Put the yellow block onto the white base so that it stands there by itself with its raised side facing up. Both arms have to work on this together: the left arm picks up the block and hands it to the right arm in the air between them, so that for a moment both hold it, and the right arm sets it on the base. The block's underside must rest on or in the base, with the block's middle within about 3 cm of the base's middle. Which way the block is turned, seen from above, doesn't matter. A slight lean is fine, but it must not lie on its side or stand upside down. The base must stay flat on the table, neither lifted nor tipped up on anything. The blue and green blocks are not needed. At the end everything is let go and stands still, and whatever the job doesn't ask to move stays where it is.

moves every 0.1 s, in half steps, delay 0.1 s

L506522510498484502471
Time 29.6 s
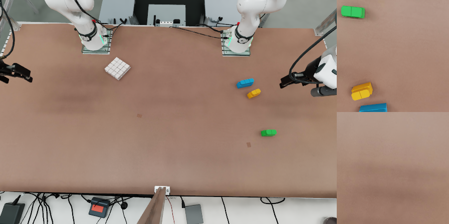C572 R351654332498600504400499496090e363591448 L622654326498599510401499490089e627593438

L513544522496468502471
L517562532496454504472
L519570546494446506490
L519566556494444508500
L518562560492442508500
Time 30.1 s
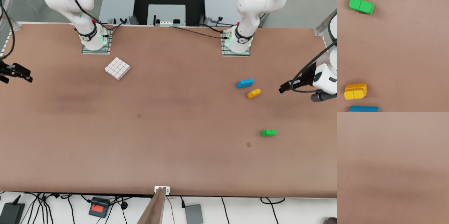C572 R351654332498600504400499496090e363591448 L625665327495599509405498469060e628592440

L516560562492442508500
L516560562492442508500
L514560560494442508500
L513562558494442508500
L513562556494442510500
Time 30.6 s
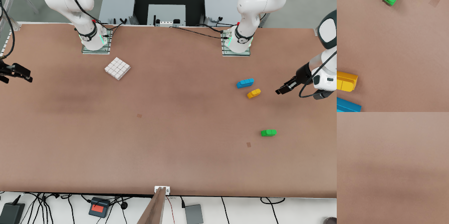C572 R351654332498600504400499496090e363591448 L629678335489599505422495438060e628590449

L515562556494442510500
L515560556496442510500
L515558554496442510500
L515556552498442512500
L513556552498442512500
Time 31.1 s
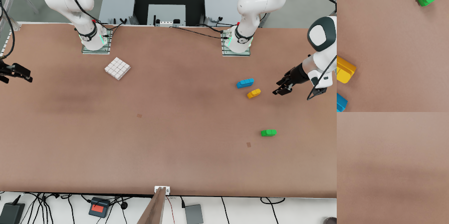C572 R351654332498600504400499496090e363591448 L633692342484599501448492415060e628590454

L515556552498442512500
L515556550498442512500
L515556550500442512500
L515556550500442512500
L515556548500444512500
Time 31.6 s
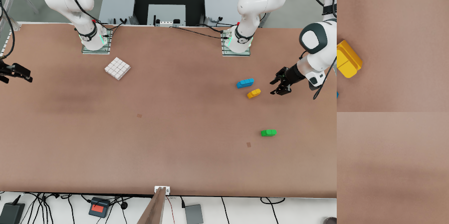C572 R351654332498600504400499496090e363591448 L637706349477597497481492402060e629589457

L515554548500444514500
L515554548502444514500
L517554546504442514500
L517556544504442514500
L517560540506444514500
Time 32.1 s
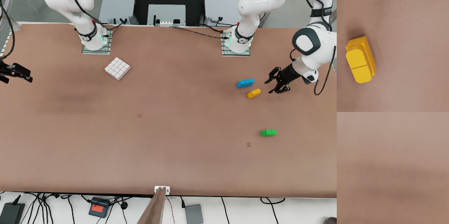C572 R351654332498600504400499496090e363591448 L640718356471595491516496401060e629589457

L519562538504460510500
L519560534502476506500
L517556526500486502500
L512538516498494502500
L510532512
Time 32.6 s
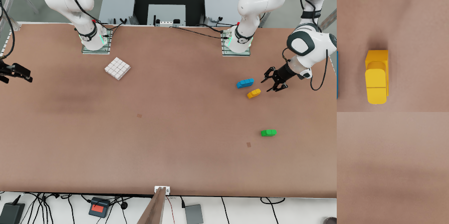C572 R351654332498600504400499496090e363591448 L643729363469594488536500407060e631590455

L510528510
L510526510
L510524510
L508522510
L508522508
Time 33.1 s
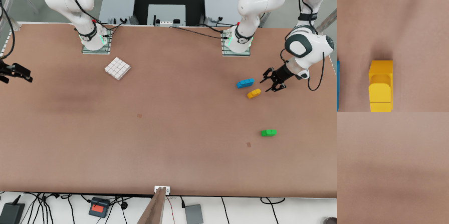C572 R351654332498600504400499496090e363591448 L645734365468594488537501407060e632590452

L508520508
L508520508
L508516506
L506510504
L504506502
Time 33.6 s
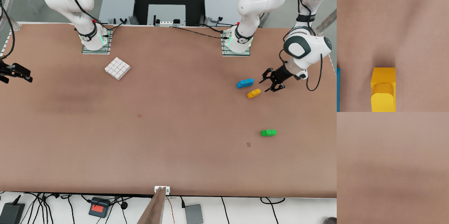C572 R351654332498600504400499496090e363591448 L645737367468594488537501407060e632590450

L504504500
L504504500
L504504500
L502504502
hold
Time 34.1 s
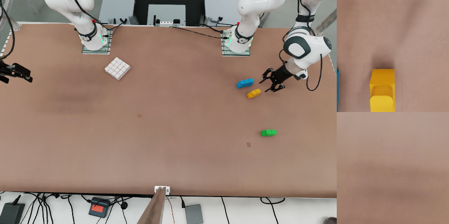C572 R351654332498600504400499496090e363591448 L646737367468594487537500407060e633590449

hold
hold
hold
hold
L494520496
L488542494
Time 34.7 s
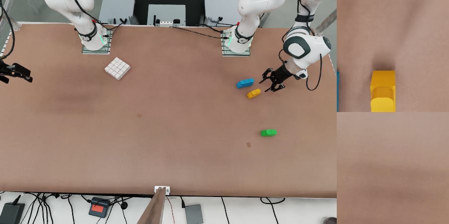C572 R351654332498600504400499496090e363591448 L646737367468594487537499407060e633591448

L484560492
L482568492
L482560492
L486550488
L490538482
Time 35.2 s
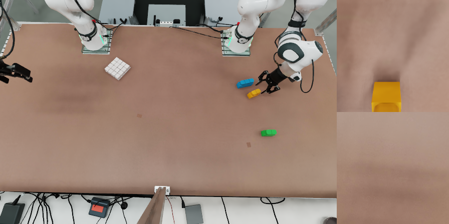C572 R351654332498600504400499496090e363591448 L644747368468594486537499407060e634592441

L491530478
L491524478
L489520480
L490518482
L492518482
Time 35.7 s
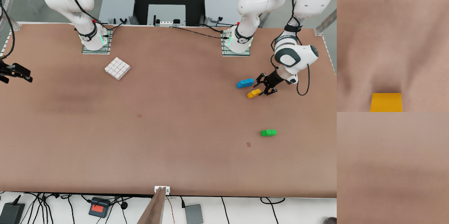C572 R351654332498600504400499496090e363591448 L644752368468594487537499407060e635595434

L492520482
L492516482
L492510482
L492506482
L492502482
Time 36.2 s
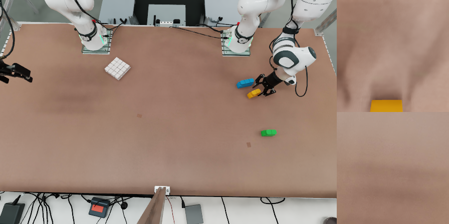C572 R351654332498600504400499496090e363591448 L644755368469594487537500407060e635596431

L492500482
L492500484
L494500486
L496502490
L498502496
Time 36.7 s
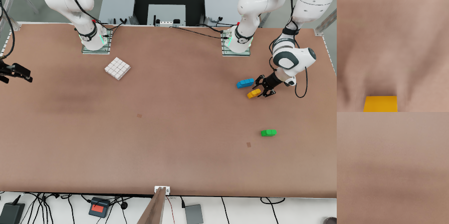C572 R351654332498600504400499496090e363591448 L643755366468594487536499407060e635596431

hold
hold
hold
hold
hold
L500496500500500500460
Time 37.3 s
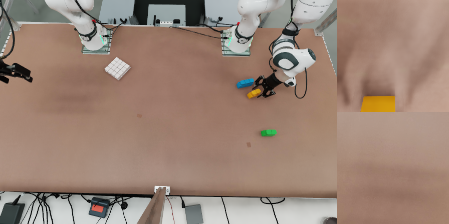C572 R351654332498600504400499496090e363591448 L643755365468594487536499407060e635597430

L500496500500500500460
L500496500500500500460
L498496500500500500460
L498496502500500500467
L500496502500500500467
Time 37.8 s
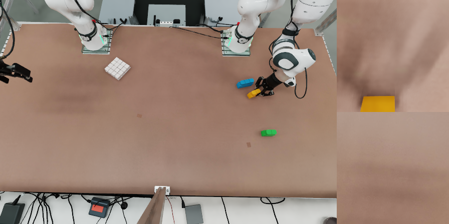C572 R351654332498600504400499496090e363591448 L643755365468594487536499407033e635596430

R520506503500508498500 L500466502500500500467
R538510505498518494500 L500436502
R546512507498520494500 L500426502
R554514507498522492500 L494404504
R556512509496522492500 L488394512500504502490
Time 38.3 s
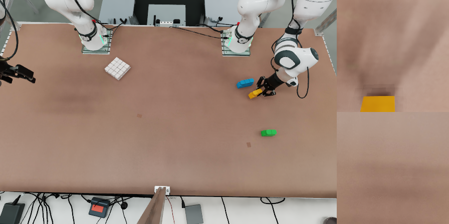C572 R354655332499600505400499502090e364591448 L643750363469594487537499407033e634595434

R558510511496524490500 L485388522
R548506511494520492500 L487406526
R554506515494524490500 L473410527500508498490
R560508516494526490500 L461416527500510498490
R560508518496526490500 L457428525502512498490
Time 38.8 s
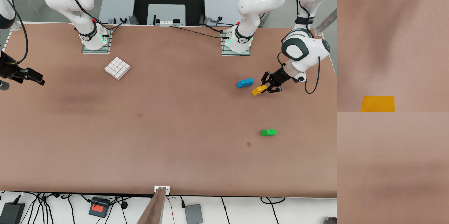C572 R362658332503600504401502514090e364591449 L640734362468594487535499406033e632591449

R568510518496530488500 L440436520502512498490
R577512520496534486500 L430444518502512496490
R583514520496536486500 L418458516502514496490
R587516522496538486500 L412468514502514496490
R589516524498538486500 L410478514502514496490
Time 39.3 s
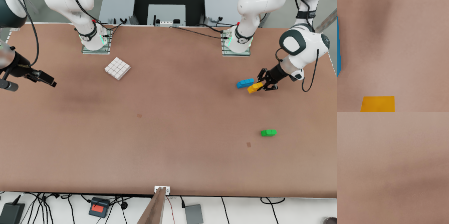C572 R374661334509600503406508532090e366590451 L628724360467594489529499404033e628589458

R589516524498540486500 L412484512502514496490
R587516524498540484500 L412486508502514496490
R585516522498540484500 L412484504500512496490
R583514524500538484500 L412482496498510498490
R583514524500538484500 L410482490498510498490
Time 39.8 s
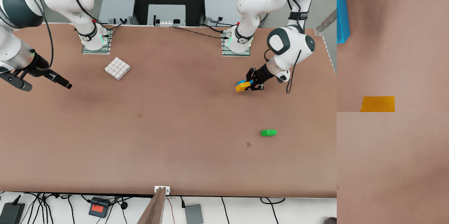C572 R389666336517599501416514552090e367589454 L610723361467594494520501402033e625589459

R585514524502540484500 L410482488498510498490
R585514522502540484500 L408484484498510500490
R585514522502540484500 L408488482498510500490
R583514522502538484500 L407492480500510500490
R583514522504538484500 L405496478500510500490
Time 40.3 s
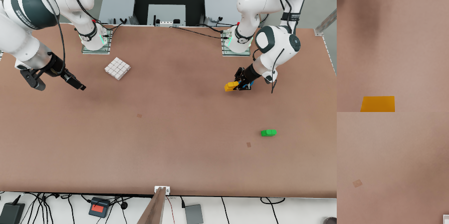C572 R404670338524597499431518570090e368589457 L592720360468595495512499401033e623589459

R581512524504538484500 L405500476502510502490
R581512522506540484500 L405504474502510502490
R581512522506540484500 L405504472502510500490
R581512522506540484500 L405506472502510500490
R581512522506538484500 L403504472502512500490
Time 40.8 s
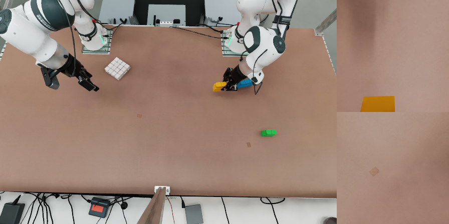C572 R419674340532595497450520584090e370589458 L574717358467594497506499400033e621590455

R581512522508538484500 L405504472502512498490
R581512522508538484500 L409504472500512498490
R581512520508538484500 L409506470500512498490
R580512518510538482500 L411506470500514498490
R580514518510538482500 L409506470502514496490
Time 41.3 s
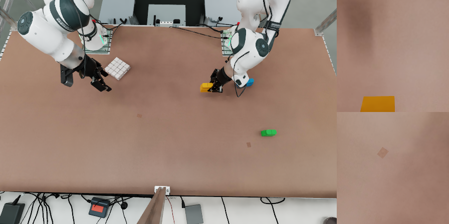C572 R433678342538592494471518594090e371589458 L555716356466594500499499400033e618591448

R580516516512538482500 L409506468502514496490
R580518514512536484500 L407506468502512498490
R582520512512536482500 L407506470502512498490
R584520508514536482500 L407506470502512498490
R584522508514536482500 L407504470502514498490
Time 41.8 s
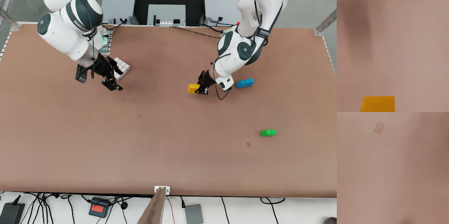C572 R448681346545589492493513599090e373589458 L537715353466594502491499400033e614594439

R584522508516536482500 L407504470502514498490
R584522508516536482500 L407504470502514498490
R584520508516534484500 L409504470502514498490
R582520508514530484500 L409504470504514498490
R578518506510522488500 L415504470504510498490
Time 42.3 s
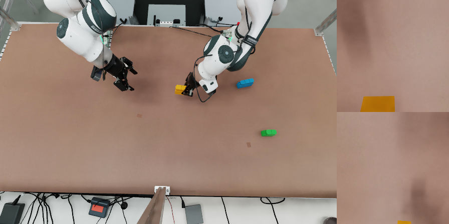C572 R462685348552585490513504599090e375590454 L519714351465594504483498401033e609598430

R570516504506514490500 L425504470502508496490
R562512502504510494500 L437506472502506496490
R546504497502508494500 L461508475
R542498495502506494500 L473508475
R538496491502504496500 L481506474
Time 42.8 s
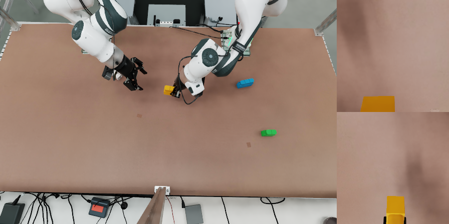C572 R472690350553584489519500598090e378591451 L504713350465593506479499402033e604603423

R538496491500504496500 L485506474
R538496491500504496500 L487506476
R536498491 L489506478
R534498493 L491508478
R532498491 L491508478
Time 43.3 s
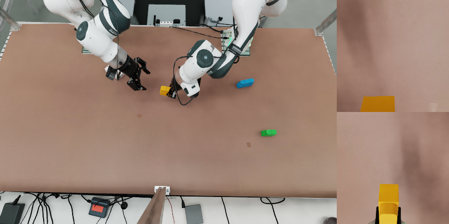C572 R476690350554583490519500598090e379592449 L499713349464593507479499402033e602605421

R530498491 L491508476
R526496491 L497508476
R520496489 L503508478
R516494490 L509510478
R514494490 L513510480500500494490
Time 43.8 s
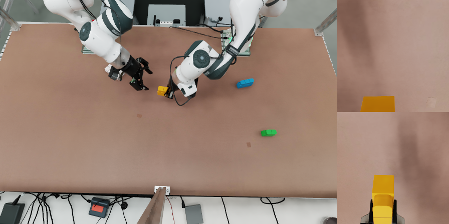C572 R478691351555583490519499598090e379592448 L496713348464593507479499402033e601607420

R514494490 L513510480500500494490
R514494490 L514508482500500494490
R512496492 L510506484
R508498494 L506504488
R504500496 L502502494
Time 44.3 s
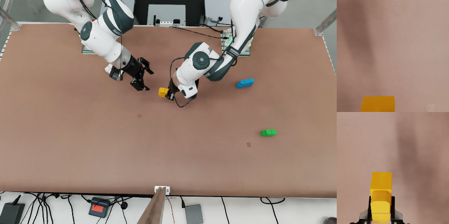C572 R480690350555583489521500598090e380592448 L498714346466594507479500402033e601608419

hold
hold
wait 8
R506524498
R512550494
R520574491500500498500
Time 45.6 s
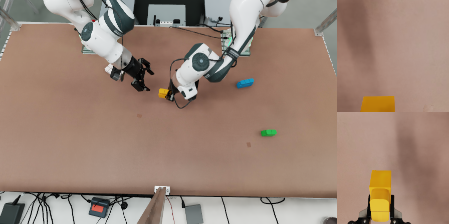C572 R480691349555583488521500598090e380593446 L498714346467594507479500402033e600608418

R526592489
R532596489500498496500
R534586489500496494500
R534560491500496494500
R536542491500496492500
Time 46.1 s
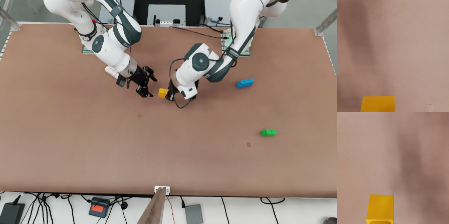C572 R483706348553584488522500598090e384597438 L498714346467594507479500402033e600608418

R534528491498498492500
R532522493498498492500
R530520495498498492500
R526518497500496494500
R524516497500496494500
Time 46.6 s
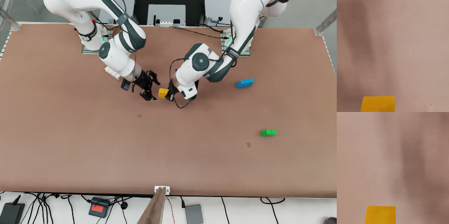C572 R487712347554583488522500598090e387600432 L498714346467594507479500402033e600608418

R522516495500496494500
R522516493498498494500
R522516493498498494500
R518510496498498494500
R514506498498496494500
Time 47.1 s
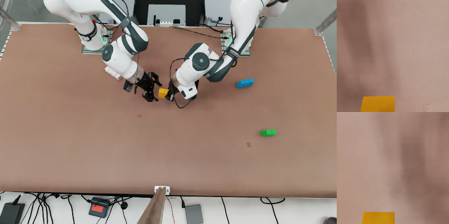C572 R489715346554583488522499598090e388602430 L498714346467594507479500402033e600608418

R512502498498496494500
R510498498
R510498500500498494460
R508498500500498494460
R508500500500498496460
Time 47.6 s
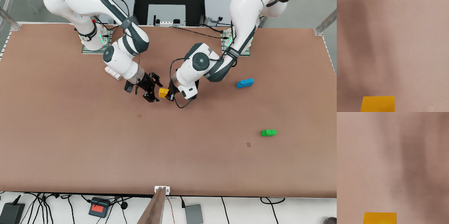C572 R490716346555583488522500598078e389603429 L498714346467594507479500402033e600608418

R504500498500498498460
R502500498500500498460
R500500498500500498460
R498500498500500500468
R498500498500500500468 L496502502
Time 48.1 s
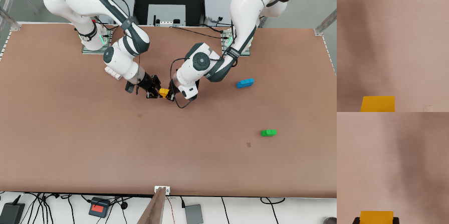C572 R491716346556582489521499598032e389603428 L499714346467594507479500402033e601608418

R496500496500500500468 L496502502
R496500496 L496502502
R496500498 L496502502
R496500498
R498498498
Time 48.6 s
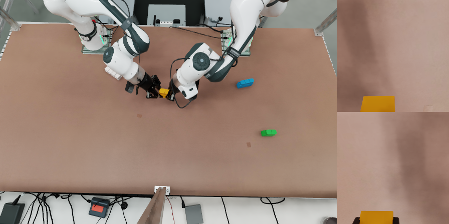C572 R491716346557582489521499598032e389603428 L499714346467594507480500402033e601608418

R498500498
R498498498
R498498498
R498498498
R498500498
R498498498
R498498498
R498500498
R498498498
R498500498
R498500498
R498498498
R498498498
R498500498 L496500502500500500540
R498500498 L496500502500500500540
L496500502500500500540
L500498496500500500540
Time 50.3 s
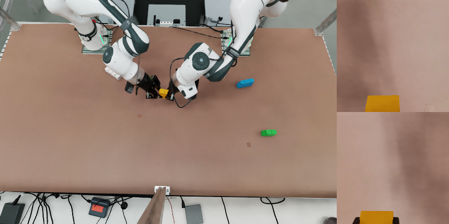C572 R491716345557582488521499598032e389603428 L498714347467594507479500402049e601608419

R487506522 L516470488500498500533
R471510543 L529442479500498500519
R465512549 L535430479500498500506
R451512557500496502490 L543408479
R444508561498492504490 L548396483
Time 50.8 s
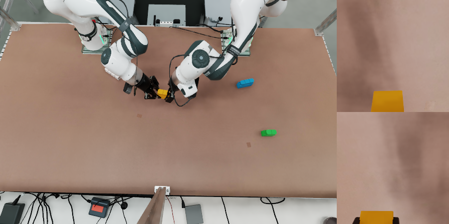C572 R488717346557581489521499598032e388602428 L498710347467594507478500402089e601606420

R440504566498490506490 L550392485
R438502570498486508490 L550390485
R436502574498480508490 L550390485
R438502576500478508490 L550394485
R430504582500472508490 L538422487
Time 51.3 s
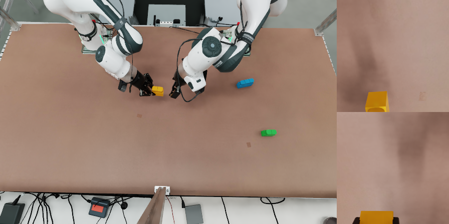C572 R480720352555583491513501599032e384599432 L504692345467594507478500402089e605602426

R422506588500468510490 L528450489
R416508592502464510490 L520474491
R414508594502464510490 L516488492
R412508594500462510490 L514490492
R410510594500462510490 L514490490
